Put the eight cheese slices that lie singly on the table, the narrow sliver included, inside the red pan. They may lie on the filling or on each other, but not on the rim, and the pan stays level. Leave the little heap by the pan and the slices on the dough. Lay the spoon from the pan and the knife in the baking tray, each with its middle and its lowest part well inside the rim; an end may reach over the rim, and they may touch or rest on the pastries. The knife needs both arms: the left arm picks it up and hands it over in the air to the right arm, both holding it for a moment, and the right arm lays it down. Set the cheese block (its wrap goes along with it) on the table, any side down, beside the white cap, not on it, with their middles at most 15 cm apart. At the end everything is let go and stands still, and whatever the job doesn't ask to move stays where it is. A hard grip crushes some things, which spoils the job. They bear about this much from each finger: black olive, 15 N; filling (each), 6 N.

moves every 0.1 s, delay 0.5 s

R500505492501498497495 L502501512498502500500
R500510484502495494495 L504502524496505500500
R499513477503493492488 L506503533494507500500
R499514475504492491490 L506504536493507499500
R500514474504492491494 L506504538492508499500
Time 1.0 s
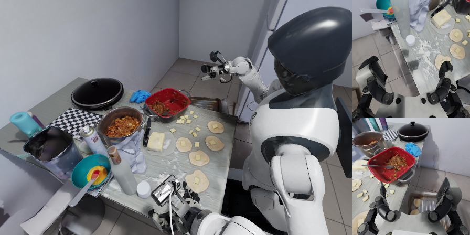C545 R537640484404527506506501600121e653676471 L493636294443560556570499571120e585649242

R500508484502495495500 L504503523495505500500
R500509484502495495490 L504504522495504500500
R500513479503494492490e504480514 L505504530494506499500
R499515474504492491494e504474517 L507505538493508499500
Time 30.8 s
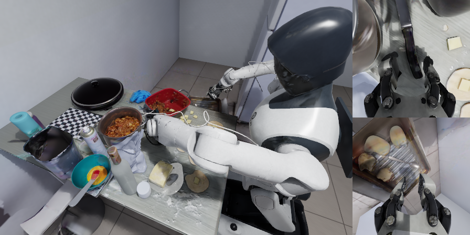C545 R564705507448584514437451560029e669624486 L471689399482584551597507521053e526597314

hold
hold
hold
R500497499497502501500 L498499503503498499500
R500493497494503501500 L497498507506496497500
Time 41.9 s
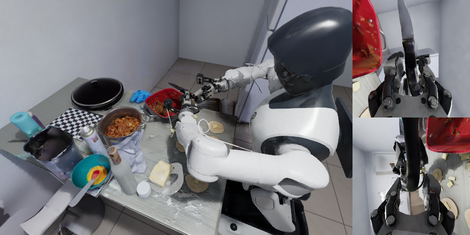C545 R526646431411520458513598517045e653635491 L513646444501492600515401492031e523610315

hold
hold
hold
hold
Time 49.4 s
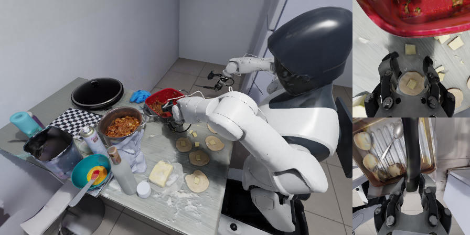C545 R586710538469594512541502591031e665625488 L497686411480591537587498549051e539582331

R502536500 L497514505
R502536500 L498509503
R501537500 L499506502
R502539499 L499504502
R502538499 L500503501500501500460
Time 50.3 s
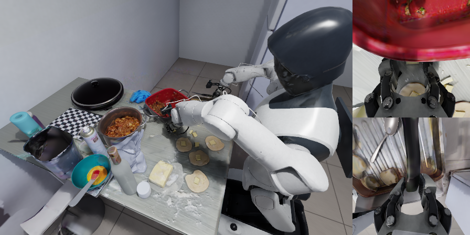C545 R585733538468594513541502591031e659634490 L494695414479591536588501548051e537588336

R502522500 L502495497500500500474
R502520500 L503489495
R501512500500501499519 L504479492
R501505500500501499519 L505473491
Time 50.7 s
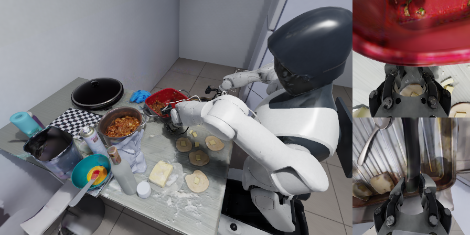C545 R585747538468594512541502591031e654642490 L494695414479591537588501548027e537589336

R501500500501500500517 L505475493
L504480495e502489486
R501492500 L503488498e500495490
R502485500 L502494500
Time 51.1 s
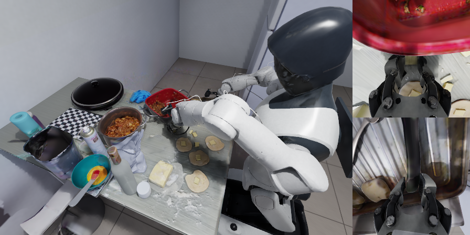C545 R585755538469594512541502591032e651647489 L495693412479591536588501548027e537587335

R500478501 L502498501
R498479501 L501498501
R498482501 L500498501
R499485500 L500498501
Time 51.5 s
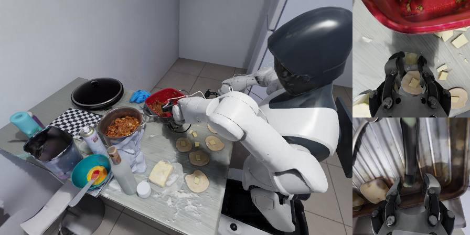C545 R585755538469594513541501591049e651647489 L496686409479591536588502548027e539581330

R499489500 L500498501
R498491500
R498492500
R499492501
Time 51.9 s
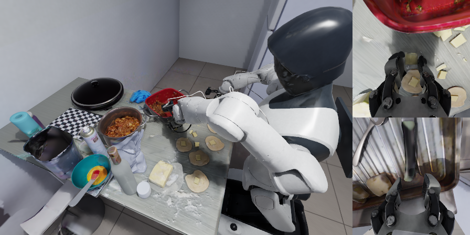C545 R586749538469594513541501591049e654642490 L497685409479591536588501548027e539581329

R499493501
R499493500
R499493500
R499494501
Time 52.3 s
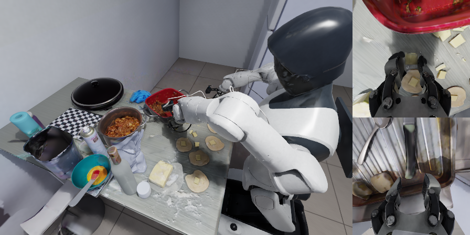C545 R586745538469594513541501591049e655640490 L497685409479591536588501548027e539581329

R499496501 L500500500500500500479
R499498500
hold
R500500500
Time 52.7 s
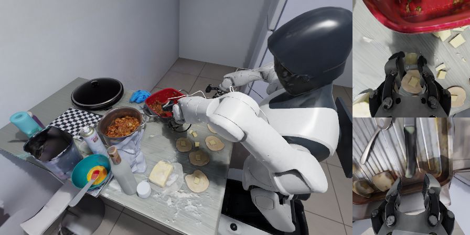C545 R586742538469594513541501591049e656639490 L497685409479591536588501548025e539581329

hold
hold
hold
L502504496500497500540
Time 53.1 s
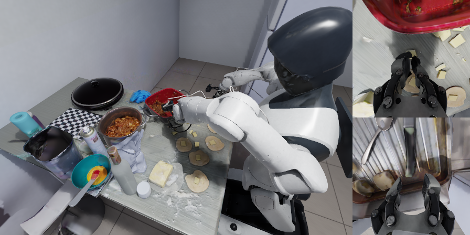C545 R585741538469594513541501591049e656638490 L497685409479591536588501548000e539581329

L503507493500493499540
L504514493500493498538
L503517496501494499518
L501522500500496499506
L499524504
L498519505
L498513502
L498507500500500500460
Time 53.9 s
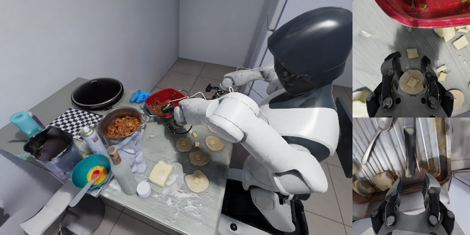C545 R585741538469594513541501591049e656638490 L497687408476590535583501555044e538582329

L499505499500500500460
L500504499499500500466
L500503499499500500486
L502496496
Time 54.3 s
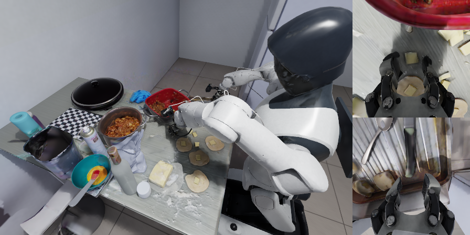C545 R585741538469594513541501591049e656638490 L497694409476591535582500557048e536586332

L504491494
L505481492
L507476491
L506477493e504486483
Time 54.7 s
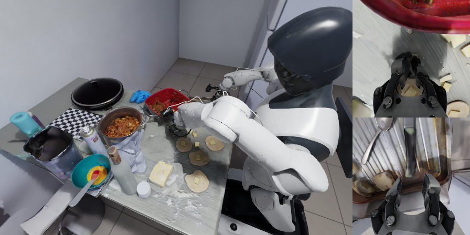C545 R585741538469594513541501591049e656638490 L496695410476591535582500557000e536586332

L505482494e502490485
L504490497
L502496500
hold
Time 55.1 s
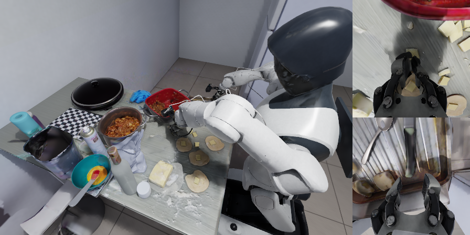C545 R585741538469594513541501591049e656638490 L498690407476591534582500557000e537583330

hold
hold
L501504500502500501540
L502508501504501502540
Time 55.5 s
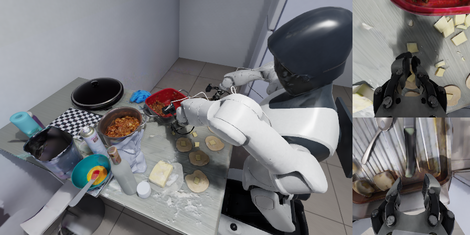C545 R585741538469594513541501591049e656638490 L499684405476591534582500557000e539579325

L501514502505501503539
L498517503505500503520
L497519503502500501507
L497519504
L496515505
L497513504
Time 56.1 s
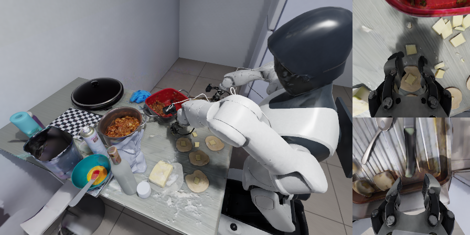C545 R585741538469594513541501591049e656638490 L499685406474588539583500556036e538580325

L497510503
L498508502
L499505501
L499504500
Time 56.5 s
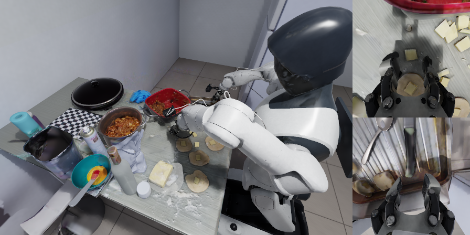C545 R585741538469594513541501591049e656638490 L498692408472587542583500556049e536584326

L499504500500500500460
L499504500500500500460
L500503499499500499464
L502503499499500499483
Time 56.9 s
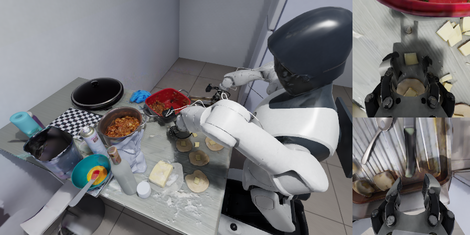C545 R585741538469594513541501591049e656638490 L497695409472587542583500556049e535587328

L501502499
L501502499
L503496496
L504490494
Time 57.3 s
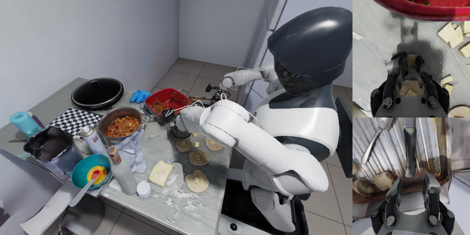C545 R585741538469594513541501591049e656638490 L496695410472586542583500556010e534587329

L505481491
L506475489
L506476491
L505480494e504489484
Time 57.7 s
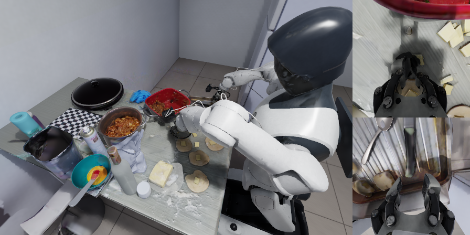C545 R585741538469594513541501591049e656638490 L497695410472587541583500556000e535587328

L502488497e501496489
L501494500
L500498501
L500498501
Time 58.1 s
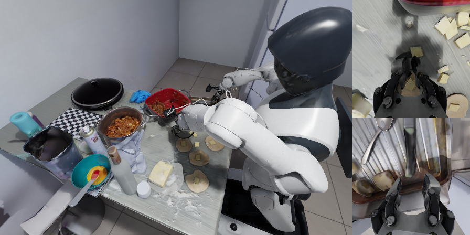C545 R585741538469594513541501591049e656638490 L499689405473587541583500556000e536582324

L500497501
L500497501
L499498501
hold
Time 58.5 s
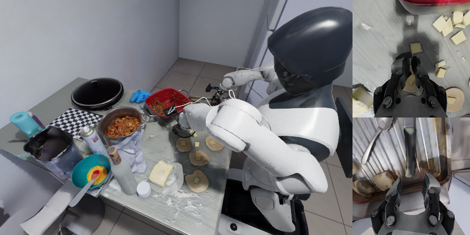C545 R585741538469594513541501591049e656638490 L500686404473587541583500556000e537580321

hold
L501501502499497499540
L502503505498495499540
L504507509497492498540
L505510510496490496526
L504511510497492497513
L502510508498495498505
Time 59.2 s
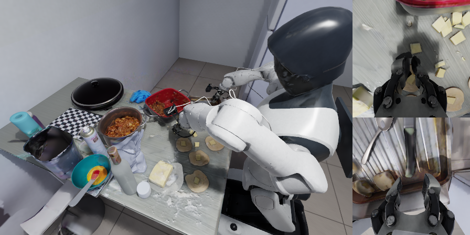C545 R585741538469594513541501591049e656638490 L500685404472587540582500557005e537580321

L501508505499497499500
L500507504
L499507503
L499507502
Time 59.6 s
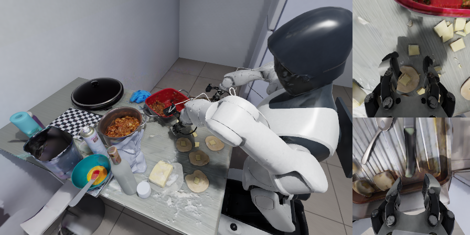C545 R585741538469594513541501591049e656638490 L501687407471590533575500567053e537582326

L499507501
L499507501
L498507501
L498506501
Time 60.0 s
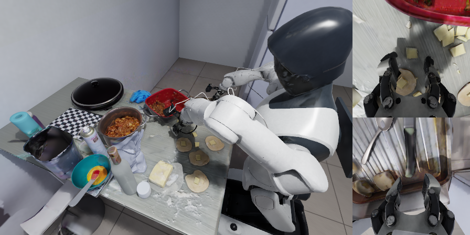C545 R585741538469594513541501591049e656638490 L501690409470590531572500569056e537584330

L499504500
L500503499
L500502499
L500502499
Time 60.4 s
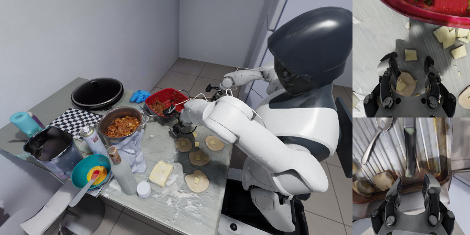C545 R585741538469594513541501591049e656638490 L501692410470590531572500569056e536586331

hold
hold
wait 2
L499503500499500499500
L499506501
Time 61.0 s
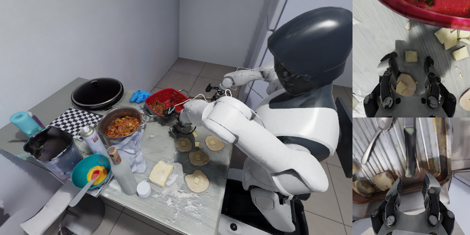C545 R586741538469594513541501591049e656638490 L500693410470590531572500569056e536586331

L498506501
L499506501
L498505501
L499505501
L499503501
L499502501
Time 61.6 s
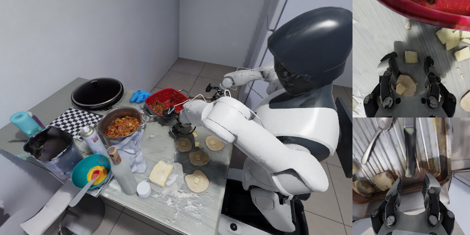C545 R586741538469594513541501591049e656638490 L500694410471591530572500569056e536587332

hold
hold
L500501500499501500460
L500501500499501500460
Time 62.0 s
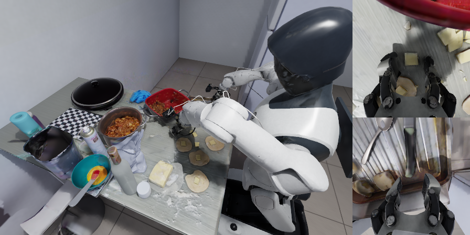C545 R586741538469594513541501591049e656638490 L500696411471591530572500569056e535589333

L501501500500500499460
L501501499500500499472
L501501499500500499472
L501501500500500499472
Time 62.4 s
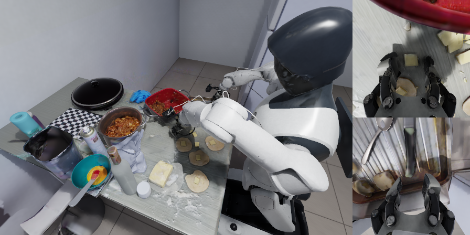C545 R586741538469594513541501591049e656638490 L499697411471591530572500569050e535589333

L501501500
hold
hold
hold
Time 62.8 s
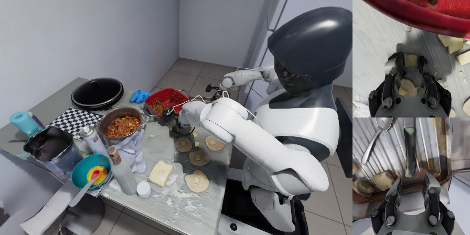C545 R586741538469594513541501591049e656638490 L499696411471591530572500569029e535589333

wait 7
L503495497
L505489495
L506479494
L505471495
L504472496
L503477497
L500485499
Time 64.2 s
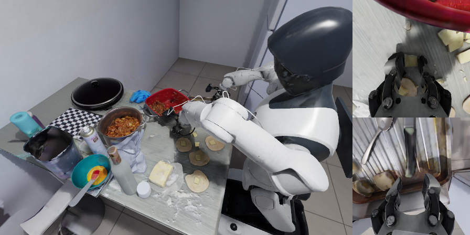C545 R586741538469594513541501591049e656638490 L500696410472591530572499569029e535588333

L498492501
L498495502
L498496502
L498496502
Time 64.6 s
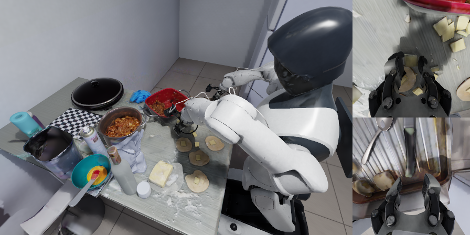C545 R586741538469594513541501591049e656638490 L503688407473592529572499569029e537583329

L498496502
L498496502
L498497501
L499498501
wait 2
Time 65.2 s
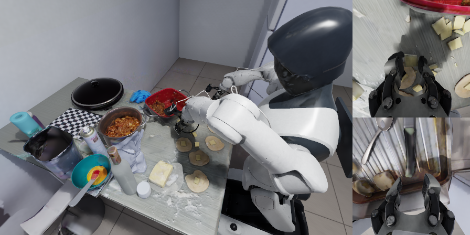C545 R586741538469594513541501591049e656638490 L504686407473591530572499569029e538581327

hold
L498490503
L498481507501501501490
L496471513502502502490
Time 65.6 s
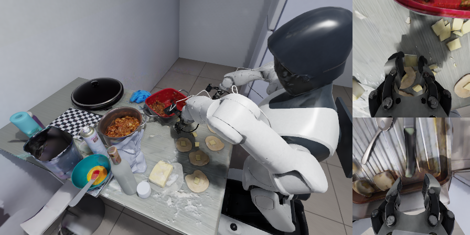C545 R586741538469594513541501591049e656638490 L503686407472591530572499569029e539580327

L497468515501502502490
L496469515502502502490
L496475521502503502490
L494479526502503501490
L495480529502502501490
L495489531502502502490
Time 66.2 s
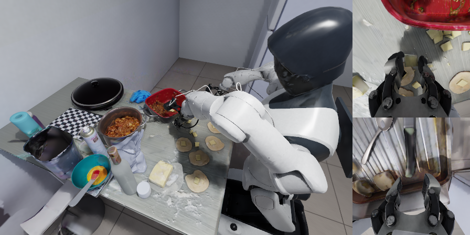C545 R586741538469594513541501591049e656638490 L502678410471591531573500568029e540578327

L496497536501503501490
L497501535501502500490
L494506534502502501490
L494512534501502501490
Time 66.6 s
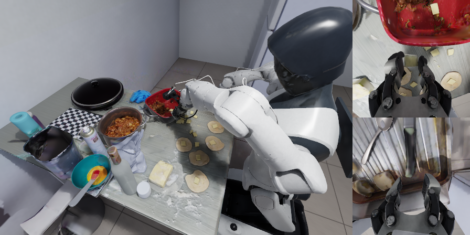C545 R586741538469594513541501591049e656638490 L500667419471589535575499566029e543577331

L494516531501502501490
L492522525501502501490e492533518
L490530520501502501490e490536515
L494533519502502499490
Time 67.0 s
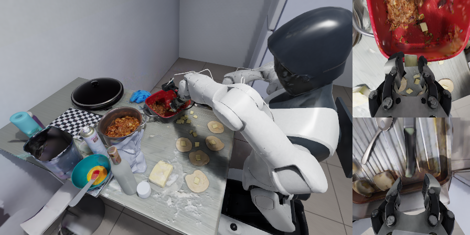C545 R586741538469594513541501591049e656638490 L498664433470587538577499563029e544582340

L494534517
L490535514501501501490
L492531510
L494527508
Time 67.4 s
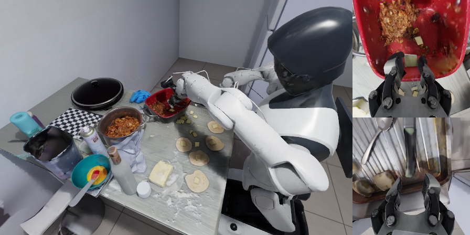C545 R586741538469594513541501591049e656638490 L494670444468586540579501561029e543593349

L494525508500501500490e503533510
R498491494 L498518504500501500522e500522505
R496481487 L503509502500500498522
R494472483 L504495498500500499519
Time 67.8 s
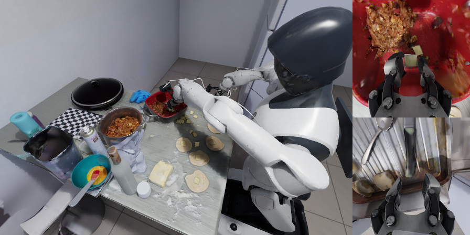C545 R586741538469594513541501591049e656638490 L490682451469585543581500559029e542606355

R493469481500498501500 L505488494
R493469481 L506483492
R491462476 L510470486
R490455471501499502500 L515458481
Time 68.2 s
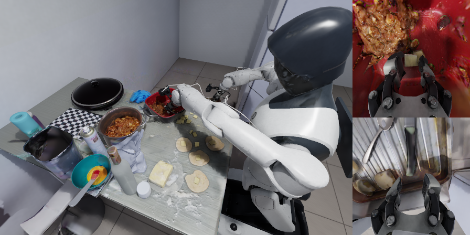C545 R586739537470594513542501591049e657636490 L488689454469584544581500558039e542614358

R488451469501498503500 L513454471
R490452469 L511458464499501500500e490460457
R490458474500498501500 L505474461e489473458
R491464478 L503486465
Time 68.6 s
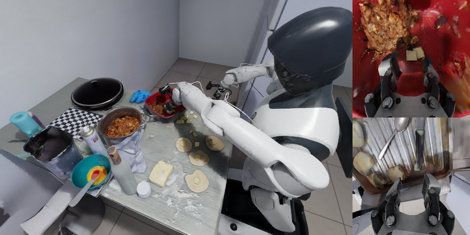C545 R584728529469594513541501591049e663629489 L490684451469585543581499559051e541607354

R493467480501498501500 L501494463
R494479488 L500496476
R494479488 L498500475
R495474483e504489496 L497502469
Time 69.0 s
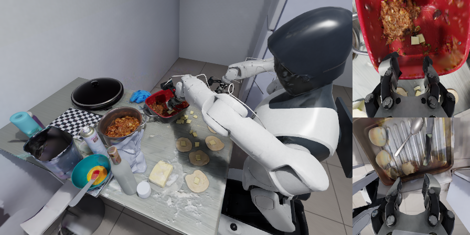C545 R580709517468594513540501592049e669620486 L494667438469585543581500559051e538591340

R492468480500499502500e505488495 L494502462
R497481488 L497502475
R496481487 L498502475
R495473483501499501500 L497501468499500499500
